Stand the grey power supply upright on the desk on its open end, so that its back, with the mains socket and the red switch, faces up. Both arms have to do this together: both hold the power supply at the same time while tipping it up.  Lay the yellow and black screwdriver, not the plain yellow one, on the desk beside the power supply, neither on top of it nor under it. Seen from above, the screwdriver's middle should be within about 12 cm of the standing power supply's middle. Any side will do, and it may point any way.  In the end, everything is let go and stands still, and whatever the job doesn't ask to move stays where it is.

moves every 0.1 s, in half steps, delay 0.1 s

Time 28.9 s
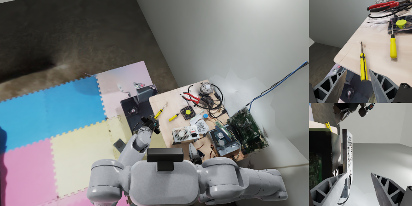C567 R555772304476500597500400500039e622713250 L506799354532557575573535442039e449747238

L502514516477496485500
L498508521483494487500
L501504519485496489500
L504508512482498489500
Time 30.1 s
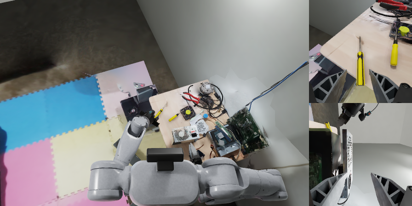C567 R555772304476500597500400500039e622713250 L507804359542571556580500440039e453749251

hold
L509514508
L515528514
L519534519
L519528519
L515520517
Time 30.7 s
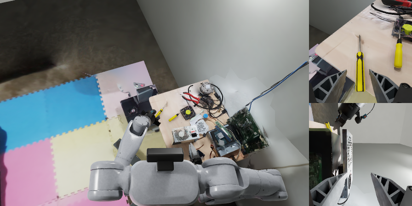C567 R555772304476500597500400500039e622713250 L510809362542571556580500440039e455749254

L511514512
L510512510
L510510510
L510510510
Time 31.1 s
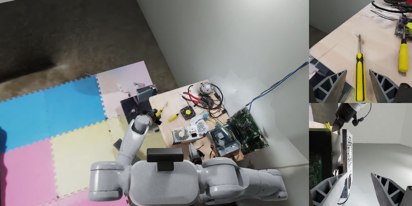C567 R555772304476500597500400500039e622713250 L511812364542571556580500440039e457749257

L509510508
L509510508
L508508507
L505504506502500499460
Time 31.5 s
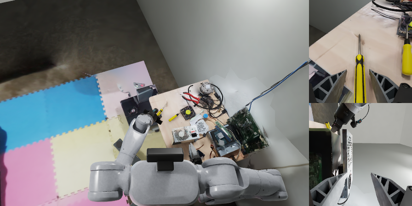C567 R555772304476500597500400500039e622713250 L513814366542571556580500440039e458749259

L502502503502500499460
L503500500500500500474
L500500500500500500484
L500500500500500500484
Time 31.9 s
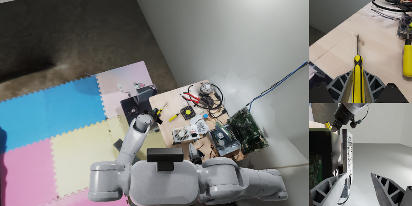C567 R555772304476500597500400500039e622713250 L513815366543571557580500440017e458749259

L500500500500500500484
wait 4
L504472495
L508446491
L521434477502512499490
L528440464502524499490
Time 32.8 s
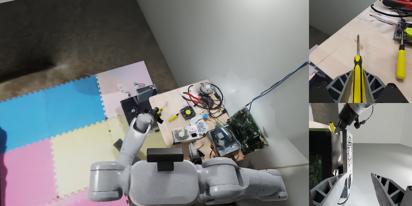C567 R555772304476500597500400500039e622713250 L515808365543571556579500439017e457749258

L526460464501532502490
L524474468501536502490
L517486473501536502490
L517490475503536500490
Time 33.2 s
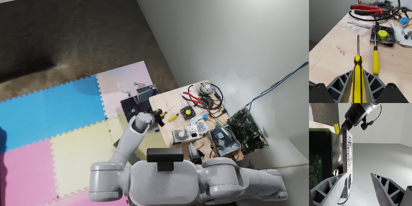C567 R555772304476500597500400500039e622713250 L520801357555571544563499423017e449748260

L515496477501536502490
L515500477501536502490
L515502477501536502490
L515506477501536502490
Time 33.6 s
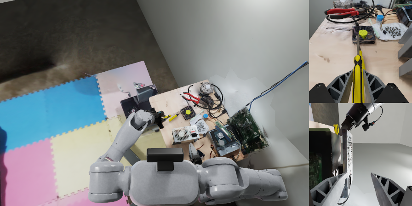C567 R555772304476500597500400500039e622713250 L525800351565570529541499409017e443746267

L517510475501536502490
L515514474501536502490
L517528473500530503490
L517536475500522503490
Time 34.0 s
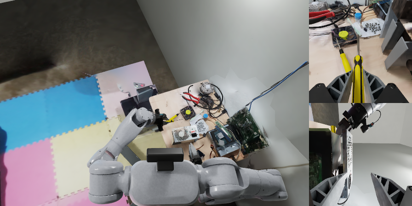C567 R555772304476500597500400500039e622713250 L529802345570570512517500401017e441743274

L519534476500516500490
L513520483500510500490
L506518491
L505518496
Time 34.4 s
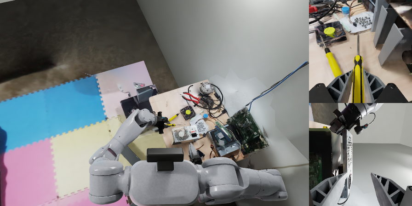C567 R555772304476500597500400500039e622713250 L531808341571571505507500400017e443743277

L505520496
L505518496
L505516496
L504514495
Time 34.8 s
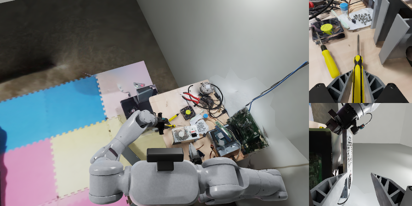C567 R555772304476500597500400500039e622713250 L532812341571571505507500400017e444743277

L504514495
L504514495
L502510496
L503504498
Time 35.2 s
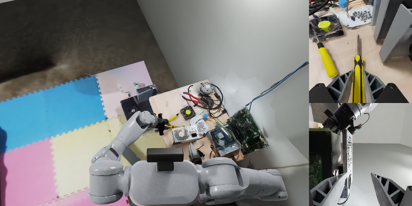C567 R555772304476500597500400500039e622713250 L532814341571571505507500400017e445743277

hold
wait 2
L502500499500500500518
L502500499500500500518
L502500499500500500515
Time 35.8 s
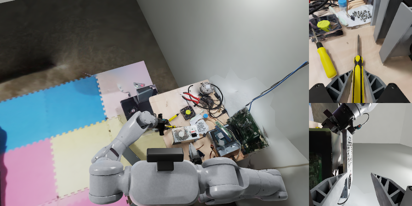C567 R555772304476500597500400500039e622713250 L532815341571571505507500400025e445743277

hold
hold
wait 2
L494478499
L489458498
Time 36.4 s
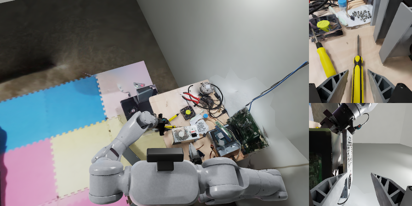C567 R555772304476500597500400500039e622713250 L532814340570571505507500400033e445743277

L476434501
L467422502
L465430503
L468446504
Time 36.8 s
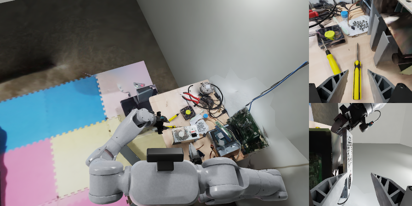C567 R555772304476500597500400500039e622713250 L529801340571571504507499400033e439742275

L480474500
L491492502
L496500501
L496500501
